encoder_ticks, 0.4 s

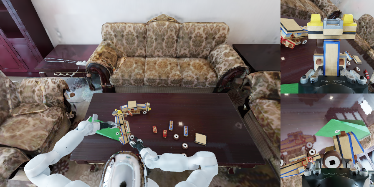R joints -4 52 -72 106 -96 -22 -34, 505 64 136, 76 57 -33, -43 81 40, 52. L joints -2 -28 46 -83 -91 29 32, 579 153 227, 39 -81 -44, -60 -58 55, 31. Camera -81 -59 1262, 70 4 -71, 3 -100 -3
1998,2638,1228,3256,956,1794,1663,52,2029,1727,2568,1100,1013,2374,2407,31

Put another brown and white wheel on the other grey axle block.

1989,2644,1243,3249,958,1804,1660,11,2029,1727,2568,1100,1013,2374,2407,0
